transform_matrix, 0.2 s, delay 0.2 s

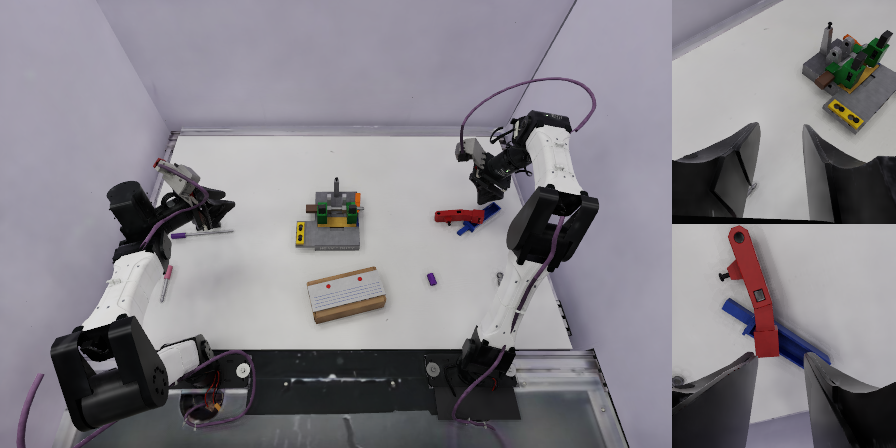R 425 -386 116, 12 37 -92, 94 -35 -2, 37. L 343 262 208, 70 -70 -15, -71 -70 -1, 38. Camera -109 13 853, 51 -1 -86, -1 -100 1
right matrix: 0.324 0.938 0.121 0.425 0.862 -0.346 0.372 -0.386 0.391 -0.016 -0.920 0.116; gripper: 0.037
left matrix: 0.102 -0.710 0.696 0.343 -0.110 -0.704 -0.702 0.262 0.989 -0.005 -0.150 0.208; gripper: 0.038

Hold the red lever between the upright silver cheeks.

right matrix: 0.293 0.955 0.045 0.417 0.830 -0.277 0.484 -0.367 0.475 -0.105 -0.874 0.090; gripper: 0.038
left matrix: 0.103 -0.710 0.697 0.343 -0.110 -0.704 -0.702 0.262 0.989 -0.004 -0.151 0.208; gripper: 0.039
